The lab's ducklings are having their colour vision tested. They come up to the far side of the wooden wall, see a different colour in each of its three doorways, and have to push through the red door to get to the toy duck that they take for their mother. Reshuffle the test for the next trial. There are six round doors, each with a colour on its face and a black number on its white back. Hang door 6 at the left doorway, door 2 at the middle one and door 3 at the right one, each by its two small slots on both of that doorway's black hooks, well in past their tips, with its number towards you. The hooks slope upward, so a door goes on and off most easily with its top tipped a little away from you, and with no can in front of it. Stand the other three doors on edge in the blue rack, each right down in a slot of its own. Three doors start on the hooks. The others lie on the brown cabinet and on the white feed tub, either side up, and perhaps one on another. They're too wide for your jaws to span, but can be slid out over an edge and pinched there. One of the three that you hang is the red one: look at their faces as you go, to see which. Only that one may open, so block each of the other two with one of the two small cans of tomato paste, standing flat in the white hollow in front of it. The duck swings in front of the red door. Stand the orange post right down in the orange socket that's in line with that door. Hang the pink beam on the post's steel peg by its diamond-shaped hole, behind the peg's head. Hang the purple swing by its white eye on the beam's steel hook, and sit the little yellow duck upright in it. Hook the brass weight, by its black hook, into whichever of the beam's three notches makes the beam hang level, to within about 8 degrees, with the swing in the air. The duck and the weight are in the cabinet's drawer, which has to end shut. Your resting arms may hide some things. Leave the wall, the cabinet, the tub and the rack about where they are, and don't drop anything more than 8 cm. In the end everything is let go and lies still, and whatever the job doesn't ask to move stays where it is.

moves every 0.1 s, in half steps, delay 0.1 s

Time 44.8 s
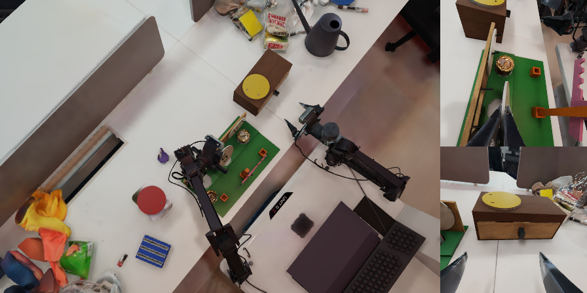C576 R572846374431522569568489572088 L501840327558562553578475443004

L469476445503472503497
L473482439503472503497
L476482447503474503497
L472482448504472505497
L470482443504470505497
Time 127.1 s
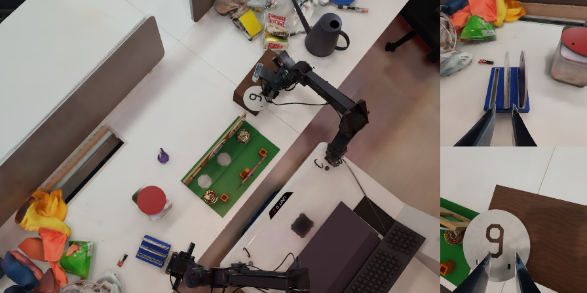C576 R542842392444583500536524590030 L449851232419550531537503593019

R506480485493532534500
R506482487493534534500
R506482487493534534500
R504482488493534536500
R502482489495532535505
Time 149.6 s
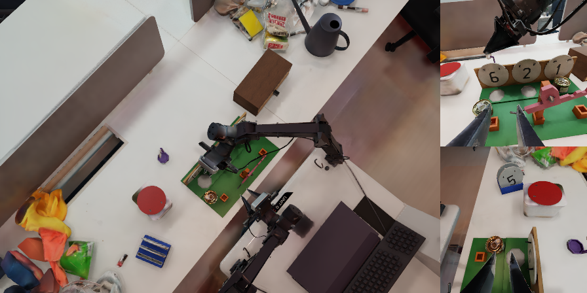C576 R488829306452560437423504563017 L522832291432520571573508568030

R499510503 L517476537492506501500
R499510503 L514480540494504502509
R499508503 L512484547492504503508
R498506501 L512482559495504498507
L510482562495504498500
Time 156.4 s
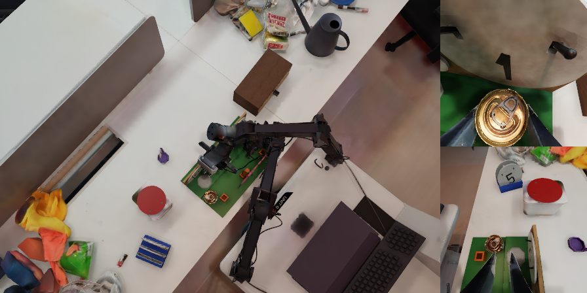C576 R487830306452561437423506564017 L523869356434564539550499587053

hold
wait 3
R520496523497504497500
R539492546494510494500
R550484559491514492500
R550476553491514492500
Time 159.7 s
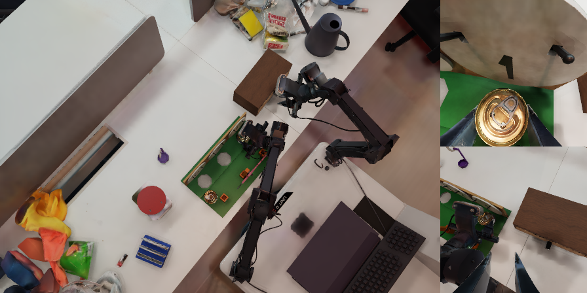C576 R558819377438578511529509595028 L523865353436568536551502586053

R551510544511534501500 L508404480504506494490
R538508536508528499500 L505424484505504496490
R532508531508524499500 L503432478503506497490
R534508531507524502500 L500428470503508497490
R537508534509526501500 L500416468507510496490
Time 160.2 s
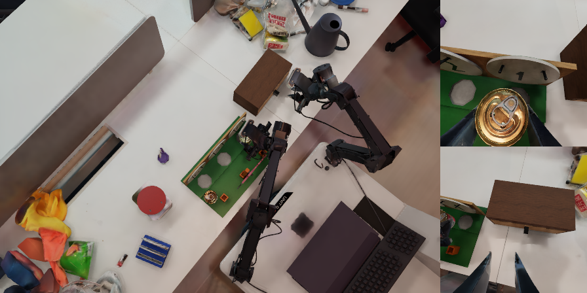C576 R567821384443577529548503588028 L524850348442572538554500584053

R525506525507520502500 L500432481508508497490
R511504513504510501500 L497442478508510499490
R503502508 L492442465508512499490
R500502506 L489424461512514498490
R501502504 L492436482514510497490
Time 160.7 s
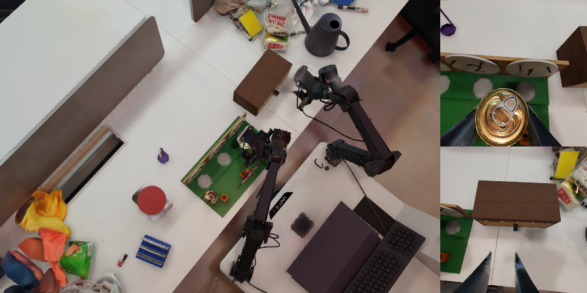C576 R571822387445575537557501583028 L524838339448574543561497579053

L485450475513512500490
R501502504 L478456461511516502490
L480450465511514502490
L474452467516516503490
L469468458515518506490
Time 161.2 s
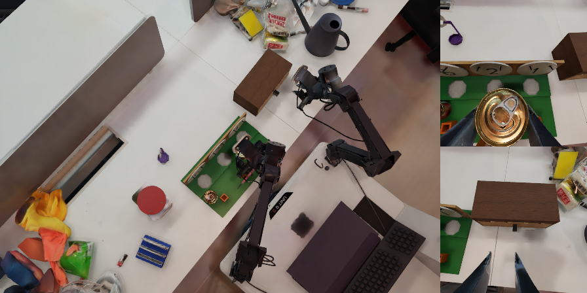C576 R571822388446575537557500582028 L519828328455573551570493571053

L459478455513520508490
L455482460516520509490
L455500467515520507490
L454508471513520508490
L453516480513520508490
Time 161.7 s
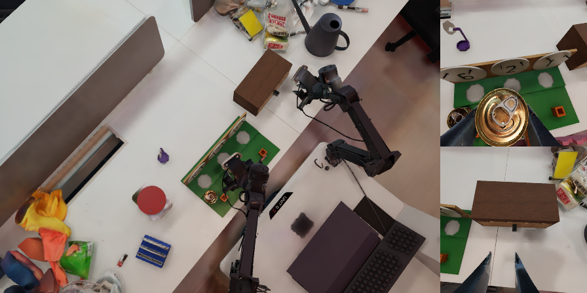C576 R571822388446575537557500582028 L508831313461570560581494558053

L453522486514518510490
L456528494514518510490
L456530500513516508490
L458530506513514508490
L457532510511514509490
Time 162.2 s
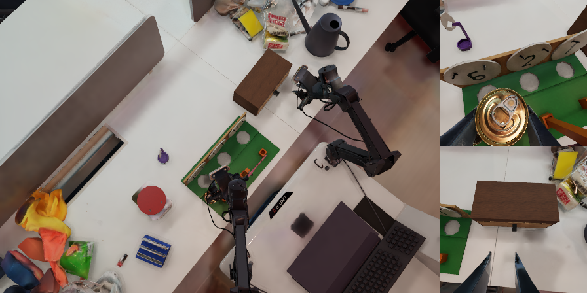C576 R571822388446575537557500582028 L497844306467568565588497548053

L458534514511514509490
L460538518511512507490
L464536519511512507490
L469526521511510507490
L472516522513508506490
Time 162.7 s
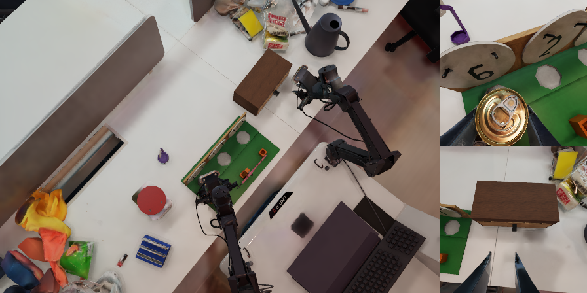C576 R571822388446575537557500582028 L489857305471568567591498541053

L482500523513504506490
L486498520511504507490
L486498520510504505490
L485502518508502506490
L485498518510502505490
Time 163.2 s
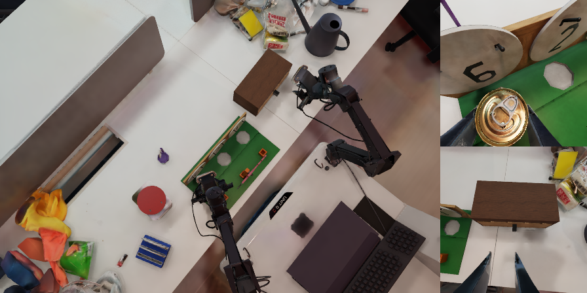C576 R571822388446575537557500582028 L486863306473567569593499538053

L487494517510502505490
L487494517510502505490
L487494517510502505490
L486494515508502506490
L491490516508502506490
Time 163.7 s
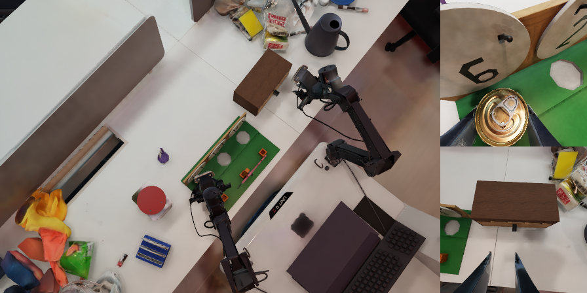C576 R571822388446575537557500582028 L484866307473567569593499537053

L494486515510502505490
L494482515510500503490
L494482515510500503490
L494482515510500503490
L494482515510500503490
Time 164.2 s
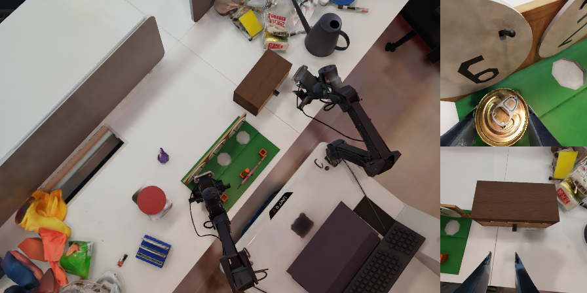C576 R571822388446575537557500582028 L484867307474567569593499536053

L496484512508500504490
L496490508
L498494505
L499496503
hold
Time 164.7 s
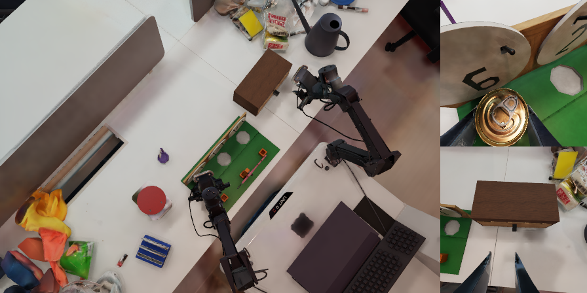C576 R571822388446575537557500582028 L483865309473564572593499536053

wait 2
L499508498
L499514498
L501518497
L501514497
L499514498
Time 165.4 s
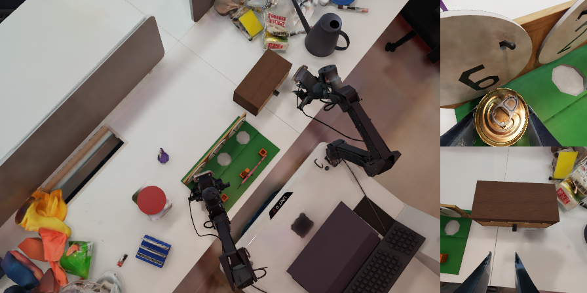C576 R571822388446575537557500582028 L483867309473564572593500536053

L499516498
L501516496
L501510497
L501504497
hold
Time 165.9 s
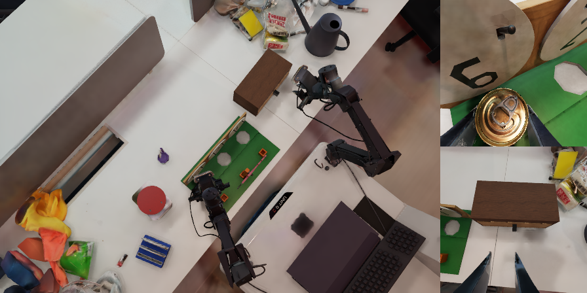C576 R571822388446575537557500582028 L483869309473564572593500536053

L501504497
L501504497
hold
L499502498499500498520
L499502498499500498520
L502502499500500500516
hold
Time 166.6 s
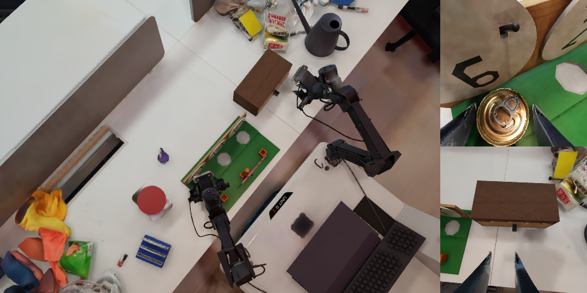C576 R571822388446575537557500582028 L483869309472563572593500536071

hold
L501504497
L501504497
L508488480
L512472462497500499500
L523440467498508494500
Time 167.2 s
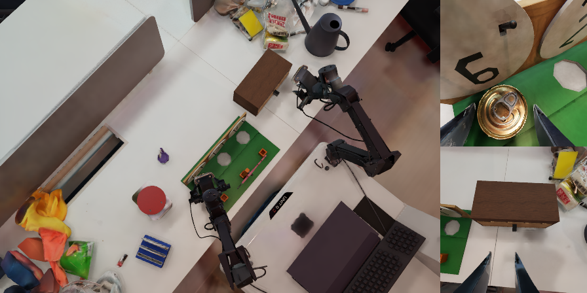C576 R571822388446575537557500582028 L484866306472563572593500536071

L533422478499518490500
L541414503500530487500
L545414521499536485500
L546422535499540485489
L547430539499540485489
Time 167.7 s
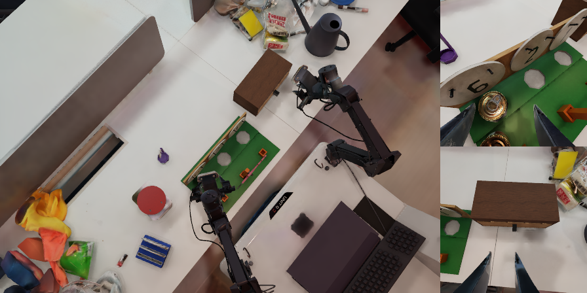C576 R571822388446575537557500582028 L491847307491563577598492519069

L548446547502542487486
L548454553502542489491
L545466559504542492487
L544474561507540496491
L531486542505530496495
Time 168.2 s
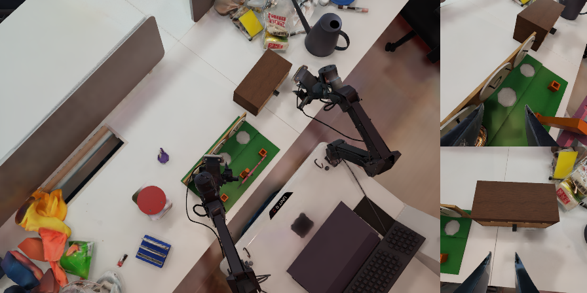C576 R571822388446575537557500582028 L500835321520560577598484488048

L530492545506528498483
L530492557507532502483
L529494549505528502491
L529500549506528504490
L530506557506532506491
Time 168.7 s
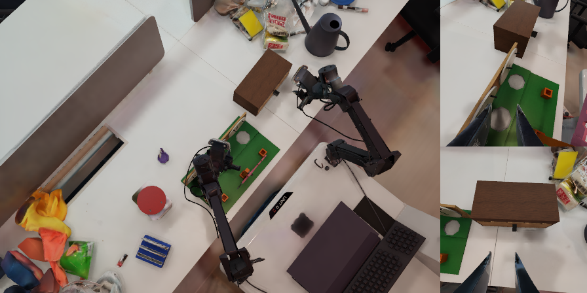C576 R571822388446575537557500582028 L506834335537557573593485465025

L527508550506528504495
L526508546504528507500
L522506547505526509500
L523508543505524509500
L519506525502518506500
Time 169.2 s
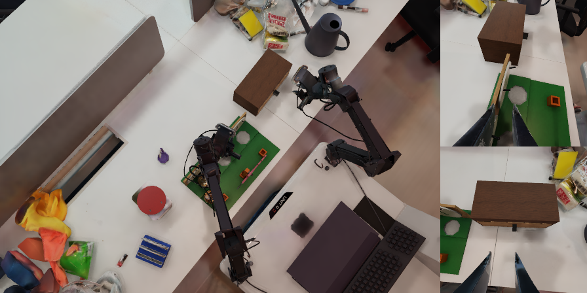C576 R571822388446575537557500582028 L510838348546558567585493447021

L515502520502516506500
L513500521502514506500
L515502518501514504500
L513502513499512504500
L510500511501510504500
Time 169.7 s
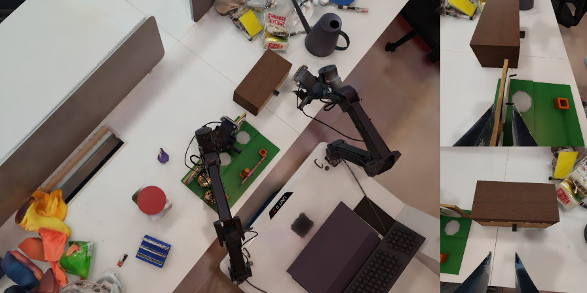C576 R571822388446575537557500582028 L512839353549560564580498440021

L510500509501510504500
L510500511501510502500
L510500509499510503500
L508500506499508503500
L508498499
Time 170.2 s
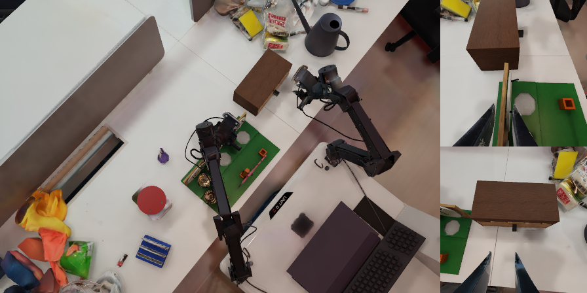C576 R571822388446575537557500582028 L513840356550562561576501435021

L506496498
L504496499
L504496499
L503496497
L503496497
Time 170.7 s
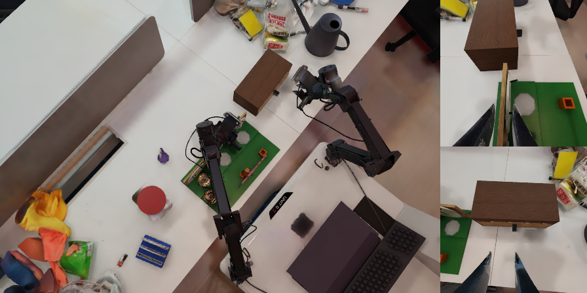C576 R571822388446575537557500582028 L513840356551562560576501435021

L504496499
L504496499
L502496499
hold
hold
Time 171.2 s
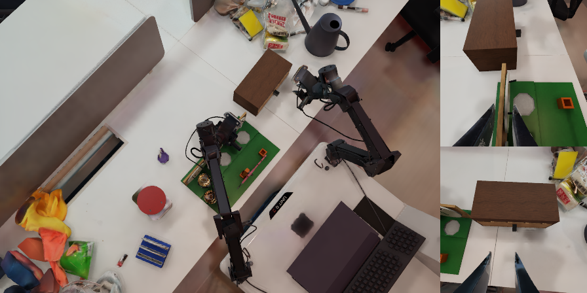C576 R571822388446575537557500582028 L514840356551562560576501434021

hold
L507508508
L514514516502500499500
L517518520
L509514514
L504512511
L502514512
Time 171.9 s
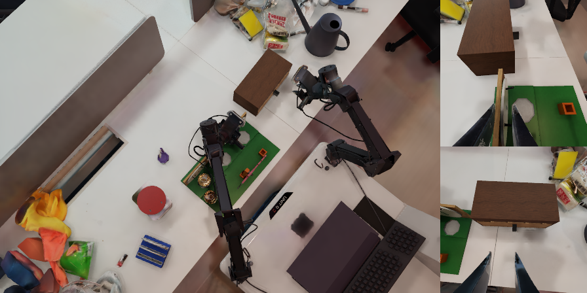C576 R571822388446575537557500582028 L517842358553561560575501433021

L505516513
L505514515
L500508513
L499508511
L499510511
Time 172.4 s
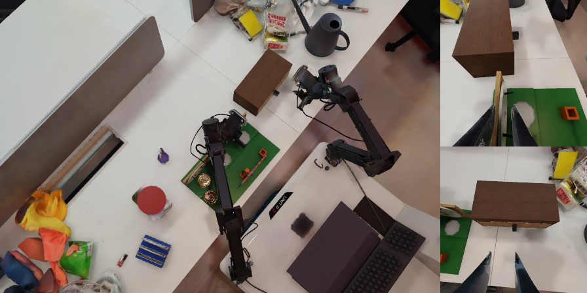C576 R571822388446575537557500582028 L519844360553561559574500433021

L499510511
L496508508
L496504506
L494504506
L493504504501496504480
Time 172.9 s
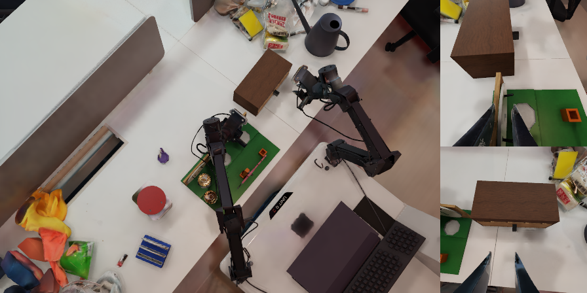C576 R571822388446575537557500582028 L519844361553561559574500433021

L495506504501496504480
L497506503501496502492
L500504500
L499504498
L499504498
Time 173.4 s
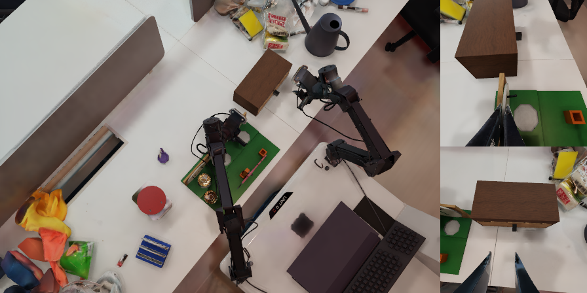C576 R571822388446575537557500582028 L519844362551560561575502434004

L499504498
L497504499
L497504499
L497504499
L497504499
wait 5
L499500498487500487497
L499496498476500474497
L504492494471502465497
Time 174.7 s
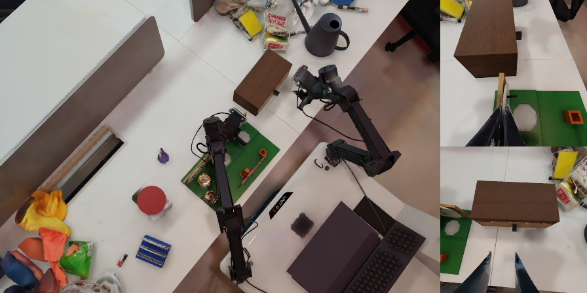C576 R571822388446575537557500582028 L518844362554561557576494435004

L509488490473502465497
L516482484483502476497
L523478482493502485497
L526474478496504489497
L530472477497504491497
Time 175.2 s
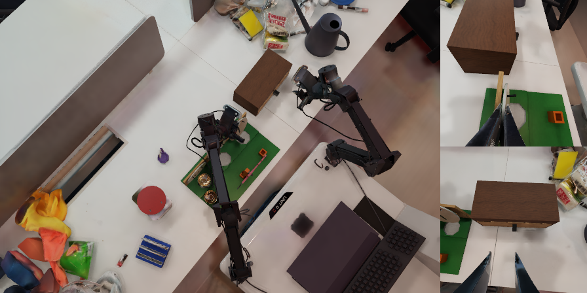C576 R571822388446575537557500582028 L519844361560561552576479438004

L534466469497504491497
L536462462497502491497
L519464443495488491497
L501466428496476493497
L484466453501476497497
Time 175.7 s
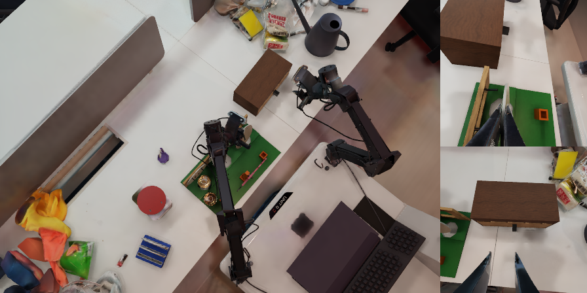C576 R571822388446575537557500582028 L522842348556565551580473447004

L478460465508474499497
L478464453504472501497
L481464458504476501497
L476458462507476502497
L473462452505474502497
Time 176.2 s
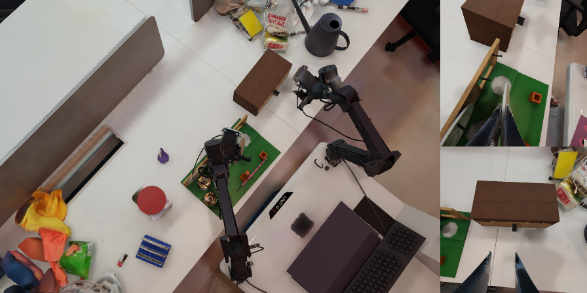C576 R571822388446575537557500582028 L516839336541568561591476466004

L476462453503474503497
L474460456505476502497
L473462450503474503497
L469462447503474503497
L469462447501476504497
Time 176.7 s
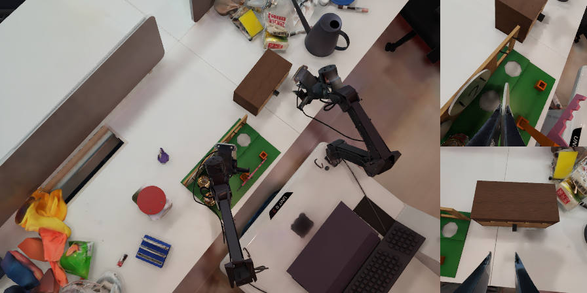C576 R571822388446575537557500582028 L509833322522572566598481489004

L469464445501476504497
L468464443501474504497
L480472467503484501497
L480472467503486503497
L474468456503482503497
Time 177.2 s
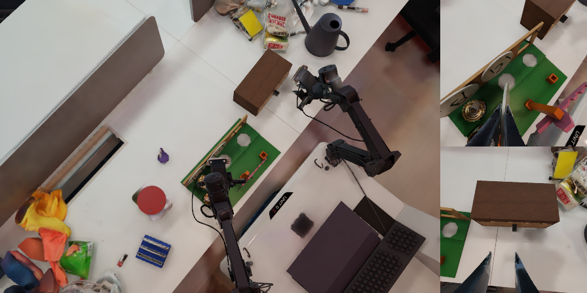C576 R571822388446575537557500582028 L501829310506575566599487507004

L466458444502478506497
L478468465503486503497
L477472463503486503497
L471466457504482505497
L463460447504478507497
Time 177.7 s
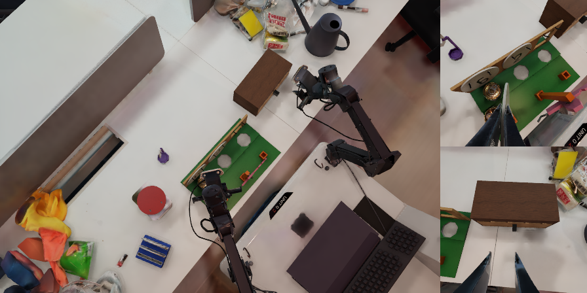C576 R571822388446575537557500582028 L494824298492575565597492522004

L475468464504486505497
L476470466504488505497
L469466458504486507497
L461458448506482511497
L474464467507488508497
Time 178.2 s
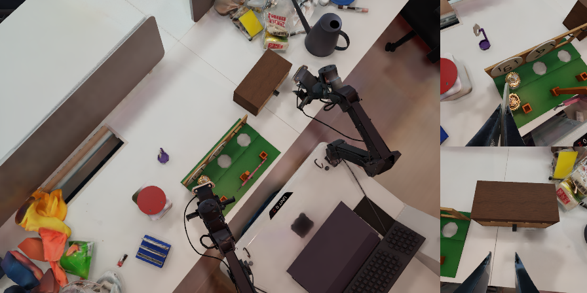C576 R571822388446575537557500582028 L485819284474575561592500539004

L473468469506490506497
L466466461505486509497
L461460452506484511497
L473466469507490508497
L470470468507490508497
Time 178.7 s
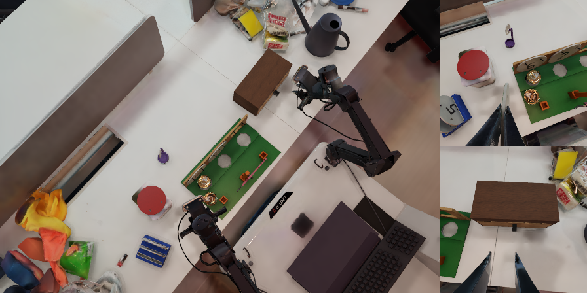C576 R571822388446575537557500582028 L476814273461573556585505552004

L463468460508488510497
L459464453508486512497
L475470475507494508497
L473472475508494510497
L461474467510492511497
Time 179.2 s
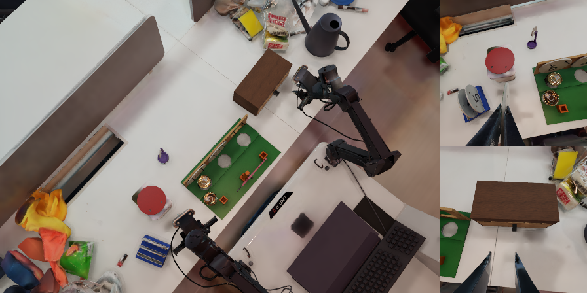C576 R571822388446575537557500582028 L468811262449570550577510563004

L451472455511488513497
L464474476510494511497
L465478478511496513497
L456482469512492517497
L446482459513488519497
